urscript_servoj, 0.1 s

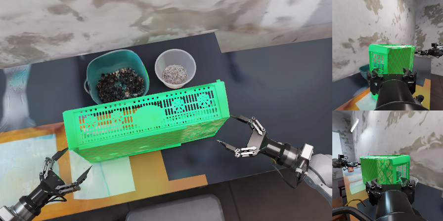R joints -140 23 78 126 62 19 -29, 362 -186 198, 62 78 -8, 78 -62 0, 88. L joints 127 -30 -76 -117 -66 -12 47, 363 255 194, 61 -79 -9, -79 -61 0, 88. Camera 147 40 1076, 33 -7 -94, -20 -98 0
servoj([-2.4380, 0.3962, 1.3531, 2.2061, 1.0897, 0.3355, -0.5137]) # right
rq_move(0) # right
servoj([2.2249, -0.5212, -1.3261, -2.0435, -1.1467, -0.2118, 0.8197]) # left
rq_move(0) # left

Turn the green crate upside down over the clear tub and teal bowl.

servoj([-2.3889, 0.3162, 1.1564, 2.1405, 0.9075, 0.5015, -0.3647]) # right
rq_move(1) # right
servoj([2.1788, -0.4884, -1.1571, -1.9895, -1.0113, -0.4009, 0.7344]) # left
